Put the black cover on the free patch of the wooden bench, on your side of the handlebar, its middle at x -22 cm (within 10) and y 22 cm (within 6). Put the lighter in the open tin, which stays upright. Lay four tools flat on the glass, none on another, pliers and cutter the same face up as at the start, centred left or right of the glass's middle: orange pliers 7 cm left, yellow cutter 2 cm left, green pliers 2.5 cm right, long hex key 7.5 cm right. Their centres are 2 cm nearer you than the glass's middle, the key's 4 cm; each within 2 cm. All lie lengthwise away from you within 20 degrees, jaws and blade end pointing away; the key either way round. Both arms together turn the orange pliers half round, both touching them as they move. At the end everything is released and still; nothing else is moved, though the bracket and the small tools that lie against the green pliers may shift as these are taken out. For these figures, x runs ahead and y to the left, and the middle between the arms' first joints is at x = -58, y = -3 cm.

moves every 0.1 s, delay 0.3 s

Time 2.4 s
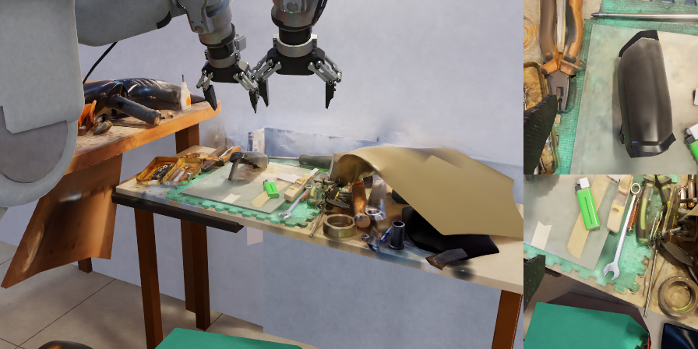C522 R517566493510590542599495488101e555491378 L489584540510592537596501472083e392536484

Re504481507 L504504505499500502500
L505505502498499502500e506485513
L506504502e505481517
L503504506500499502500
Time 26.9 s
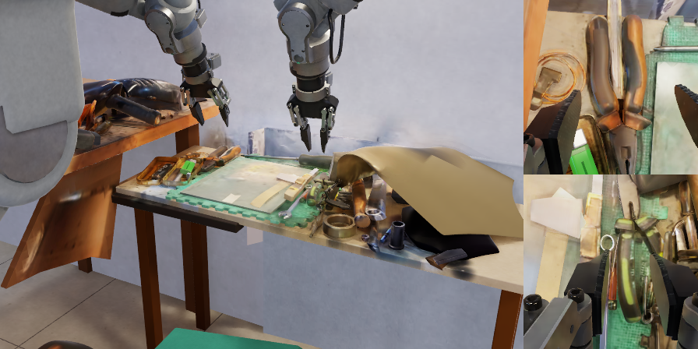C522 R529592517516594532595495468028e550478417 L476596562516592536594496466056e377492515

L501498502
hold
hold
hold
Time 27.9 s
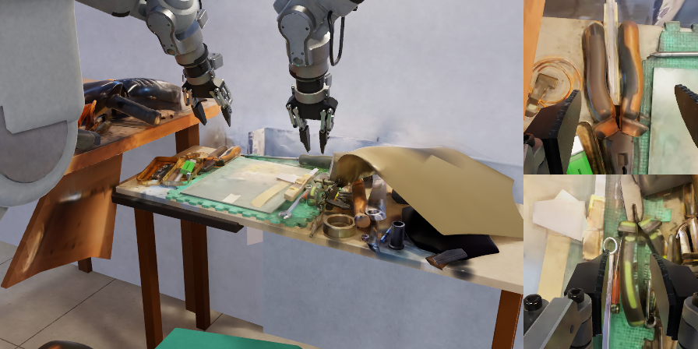C522 R528594518516593532595495468028e549479418 L477598562518592536594496465056e378493514

R503517498 L496518501e501514495
R503515500 L499516502e501514494
R501518499 L499521498
R502519497 L498520498
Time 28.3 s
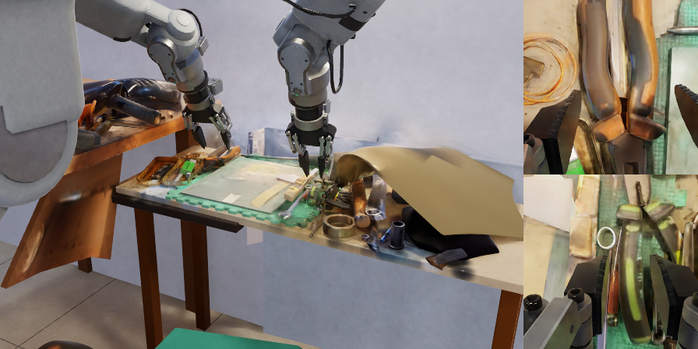C522 R528606517516594532595495468028e547485421 L477610562517592536594497465056e382499512

R502511499500500500472e498511498 L498511501500500500460
R503505498499500500472e500507497 L498505501500500500460
R502501499500501500482 L499501500500500500460
R503501498500501500483 L498501500500500500460
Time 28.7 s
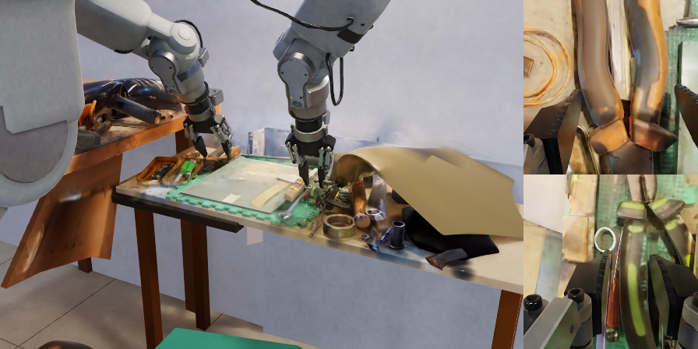C522 R528611517516593532595495468023e545488422 L477617562517592536594496465054e383503511

R503501498500501500483 L498502500500500500460
R503501498500501500483 L499501500
R502495499 L499494500
R501489499 L498486500
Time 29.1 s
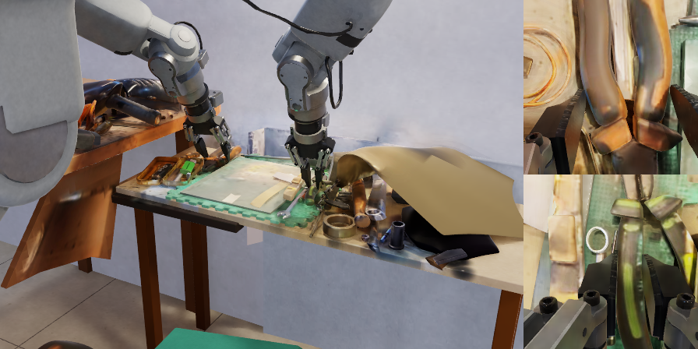C522 R528612517516593532595495468018e545489421 L477617562517592536594496465051e383503511

R497485503 L500477499
R494483508 L502470500
R491485509 L503469499
R490487509 L503471499
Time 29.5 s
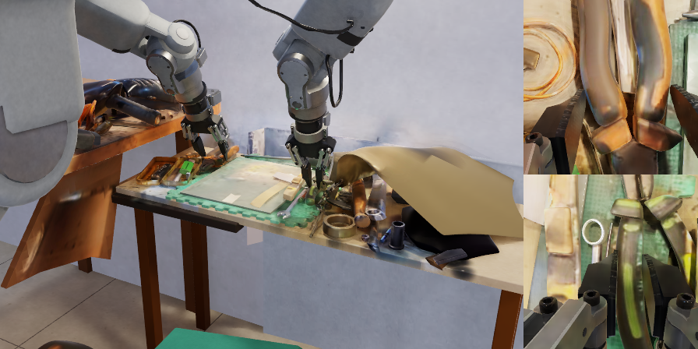C522 R528611516516594531594495468018e546488421 L475615561516592536594497465051e381502511

R490489508 L503475500e491496502
R491491507 L503481500e493499500
R492490506 L503490500
R492489506 L502496499
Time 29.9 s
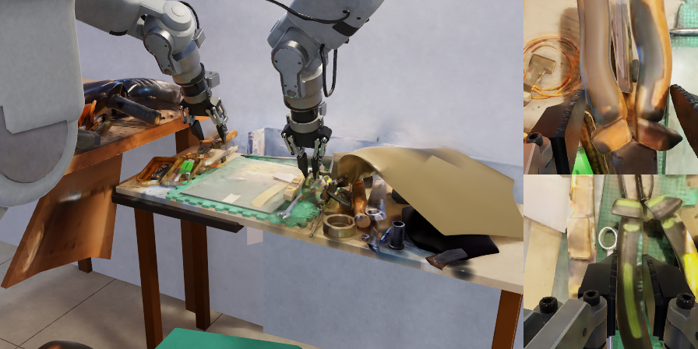C522 R526606518516594531594495467018e546487421 L475605561516592536594497465051e378498513

R492488507 L501498500
R493489506 L501498500
R493490505 L501498501
R493491505 L502497501
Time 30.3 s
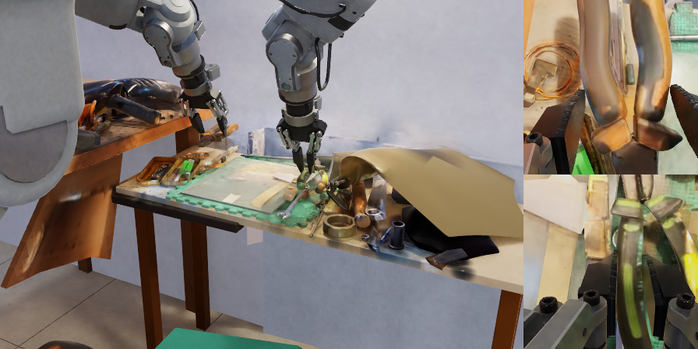C522 R524603518516594531594495467018e546486422 L475602560517592536594496465051e376498513

R493491505 L501498501
R494493505 L501498501
R495495504
R497497503
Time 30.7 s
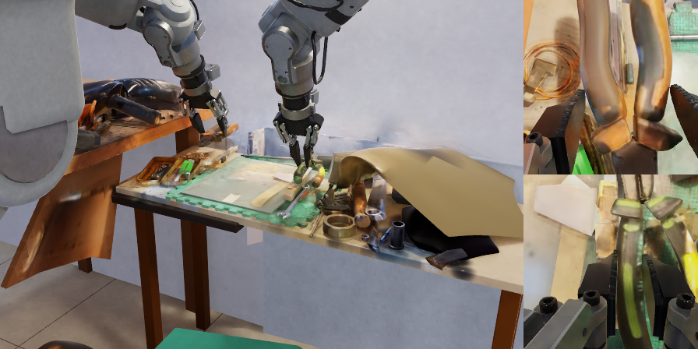C522 R522601519516594531594495467018e546485422 L475602560517592536594496465051e376498513

R498497503
R498497503
R498497503
R498498503
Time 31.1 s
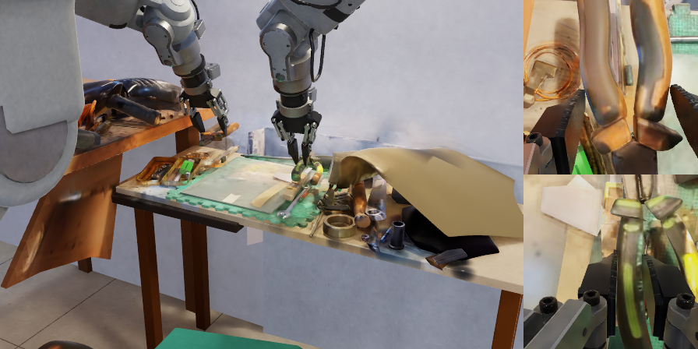C522 R522600519516594531594495467018e546484422 L476602561517592536594496465051e376498513

R498499502
hold
hold
hold
R489501502500503500490
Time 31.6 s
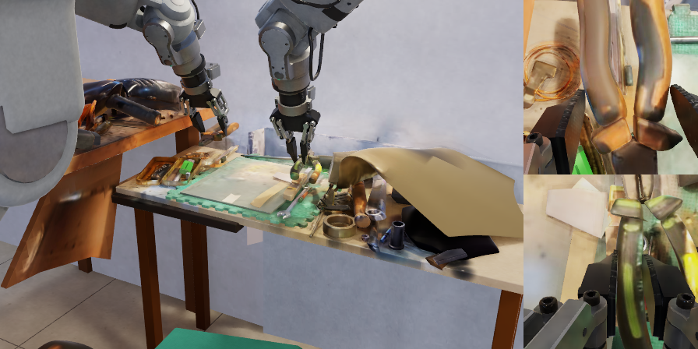C522 R521599520516594532594495468018e546484423 L476602561517592536594496465051e376498513

R477502503500506500490
R463504504500507501490
R460507502499508501490
R466506502500507501490
R467507503500507500490e485521513
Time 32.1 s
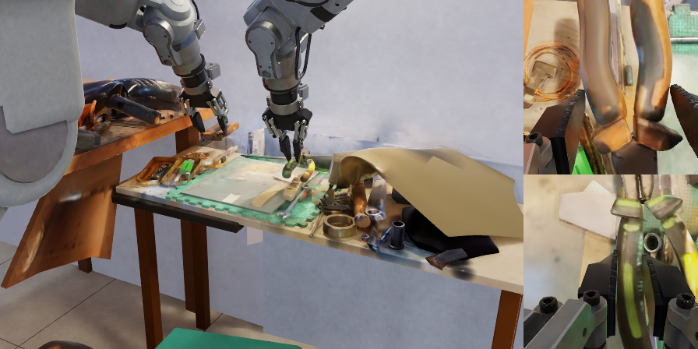C522 R516599521518593531592494461018e544486425 L476602561517592536594496465051e376498513

R467510502500508500490e482525514
R468510503500506501490
R484516500499503501490
R498521500
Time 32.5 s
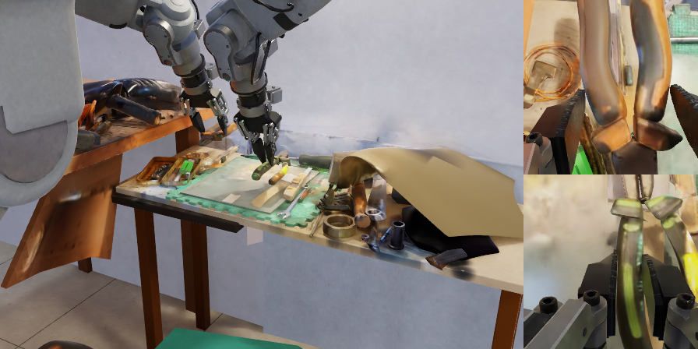C522 R503601522522593528587494451018e538492432 L476602561517592536594496465051e376498513

R501522499
R501518498
R501510499500501500514
R502505499500501499511e499507497
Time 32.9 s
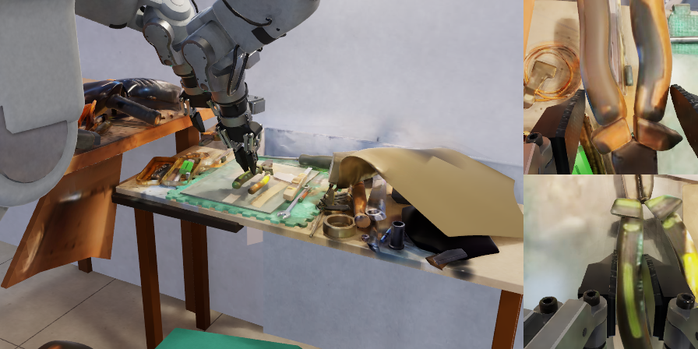C522 R496607523522594527585495448018e533497435 L476602561517592536594496465051e376498513

R500503499500500500509e500506497
R498503497
R500503497
R501503497
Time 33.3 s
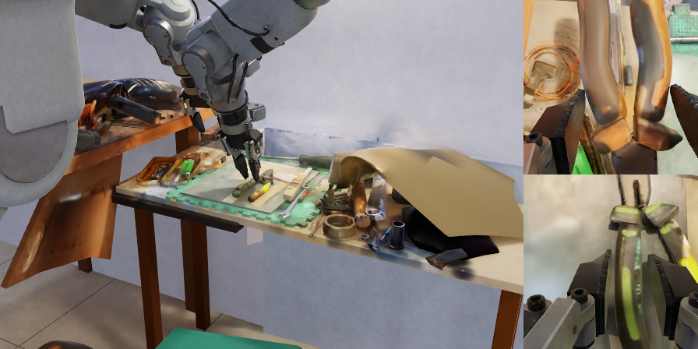C522 R497610523523593527585495448027e532500435 L476602561517592536594496465051e376498513

R502502498
R499488494
R497473490500499499500
R496475495
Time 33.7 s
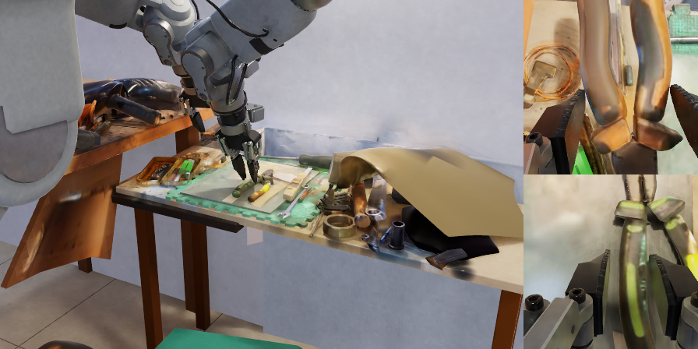C522 R496610523522594527585495448027e532500435 L476602561517592536594496465051e376498513

R501475497501491498540
R509472492501484496540
R514468492502481495538e523479478 L500498493
R512471492501481495519e521481477 L499496485
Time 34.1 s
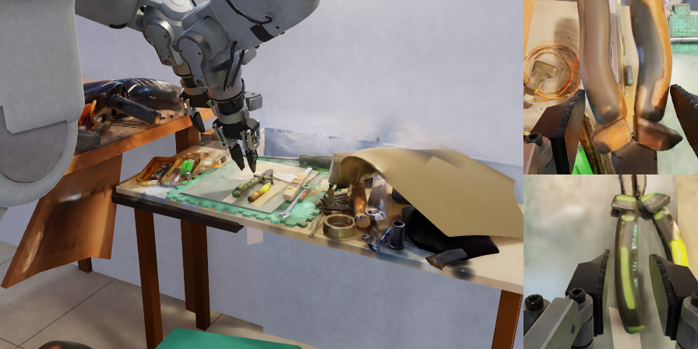C522 R495603520522593528587494450032e535496433 L476602561517592536594496465051e376498513

R510473491501481496508 L500494476
R512471493501481495500 L500492471
R514473491501481495500 L501492466
R512473492501481495500 L501492464
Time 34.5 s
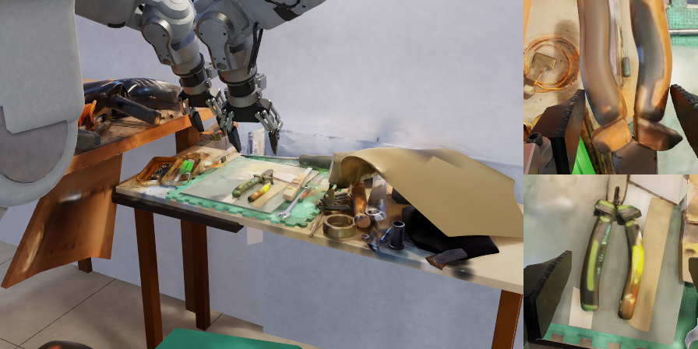C522 R500592517520592534596488474074e543488425 L475600557517592536594497465051e375497513

R508483494497468488500 L501493462501501499490
R502493499494455481500 L501494462502502499490e492511495
R501499499492451477500e489454524 L501496461504503499490e493515494
R501500500492451477500e481444532 L502498460504502498490
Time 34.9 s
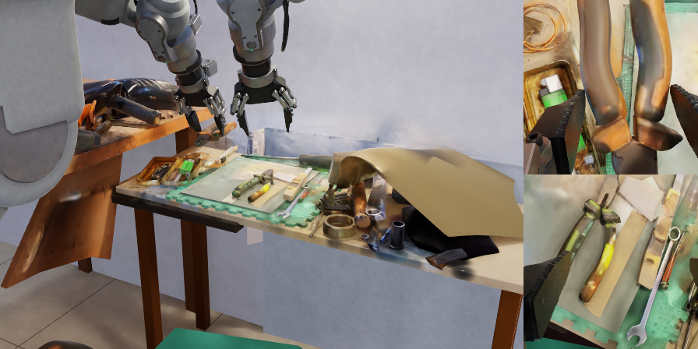C522 R504582514517590541598480505075e548478419 L475596546517591537594496466051e372498513

R505498500493450476500 L503499459506503497490
R507499499493450476500 L503501460507504497490
R506499499492450476500 L504504457508505497490
R506498500492450476500e455452534 L504504458509505497490
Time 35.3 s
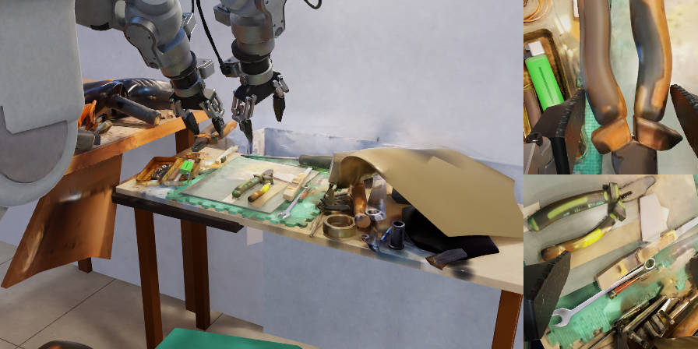C522 R501582513513589543560458568075e544461427 L476594533520588544593497463051e370502511

R506498501493450476500e456461529 L503504457508505497490
R506498500493450476500 L503505458508505497490
R505499500492451476500 L503504464507505498490
R504499500492451476500e475487513 L502505468506504499490
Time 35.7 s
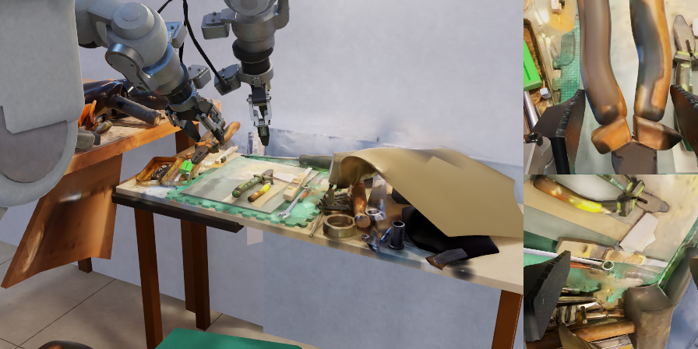C522 R501583512510589544484458589075e530443439 L478593519527580554591498458051e373506509

R494496502490468488500e495498502 L501503478504503499490
R480493503487488501500 L501504481503502499490e504512493
R473489510487493504500 L500503490e501508495
R473488512487492503500e502511505 L499504492
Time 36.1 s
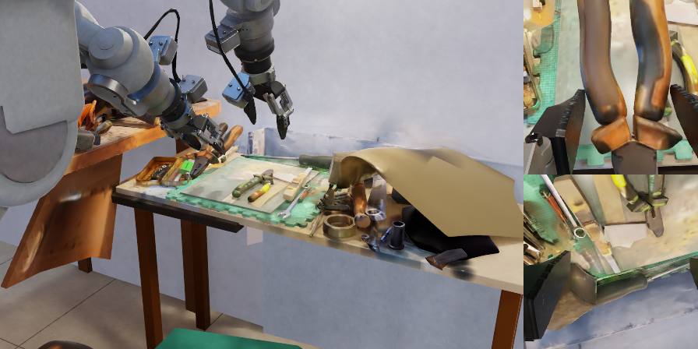C522 R502583509510591540420483558075e516434447 L479593507532572561588500453051e378511507

R473488511486492504500e507520505 L499502498
R472490511486494505500 L499502499
R473495511487494504500 L499502499
R473501511488493504500e493534517 L499502499
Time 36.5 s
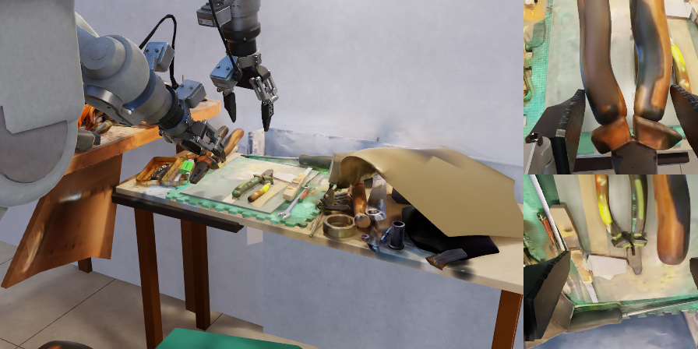C522 R493580509502598519414492550075e515436449 L479593504533571562588500452051e379514505

R484503507493496502500e507533507
R492510506
R498514503
R499515501e512526499
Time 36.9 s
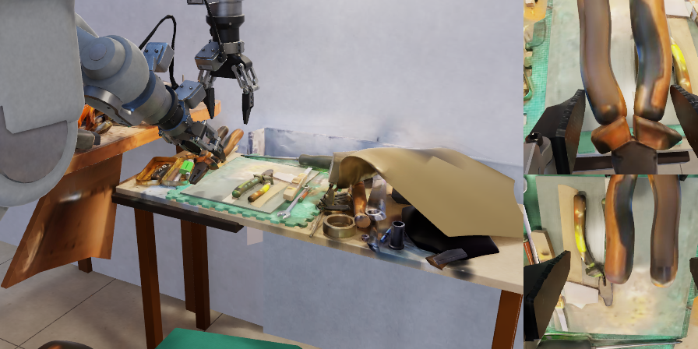C522 R483578511497600500410497543075e513445453 L479594504533571562588500452051e379514505

R499513500e515528497
R495510500
R497507501
R500506502e507518497
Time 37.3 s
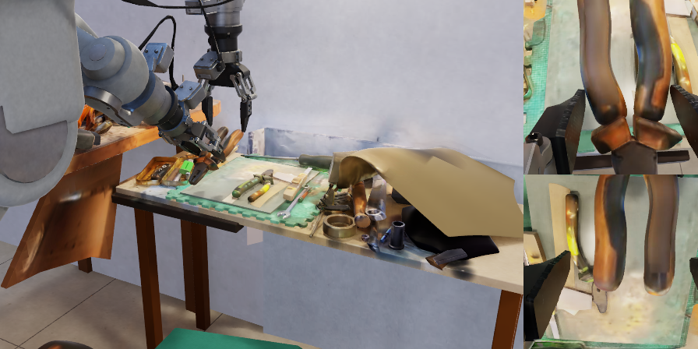C522 R483583512497600500409497542075e516454454 L479594504533571562588500452051e379514505

R499507502e509522496
R497509500
R498506501
R500503501500500500460
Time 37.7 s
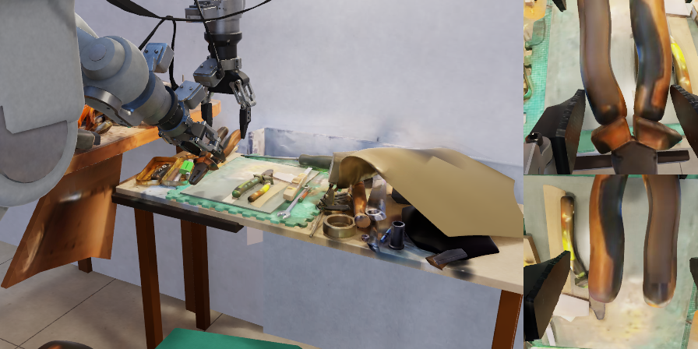C522 R483586512497600500409497542075e519460453 L479594504533571562588500452051e379514505

R500501501500500500460e503508498
R500500501500500500460e503507498
R499500500500500501460
R500500501500500501460
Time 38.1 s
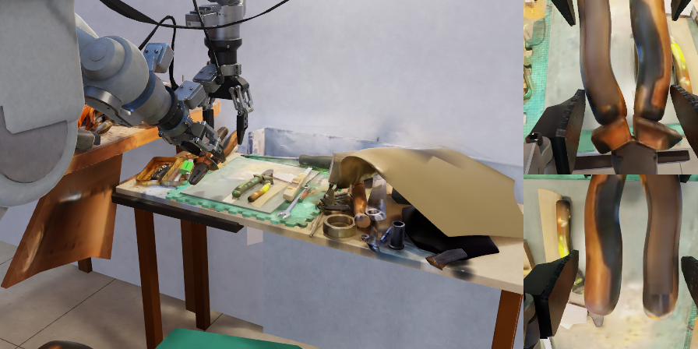C522 R482588512496600500410497543061e521464452 L479594504533571562588500452051e379514505

R500500501500500501460
hold
hold
hold
